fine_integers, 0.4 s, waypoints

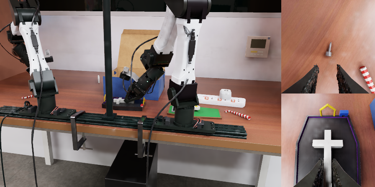R 178 -10 30, 0 68 -73, 100 0 0, 11. L 307 451 62, 26 -45 -85, -88 -48 -2, 27. Camera -749 -257 367, 93 19 -31, 20 -98 1
17806,-992,2955,-17830,-17855,-6936,1082,30682,45137,6187,24019,-14341,6885,2681

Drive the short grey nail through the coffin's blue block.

18132,-1583,2282,-18318,-17918,-6838,0,30524,46006,5639,24012,-14413,6631,2764
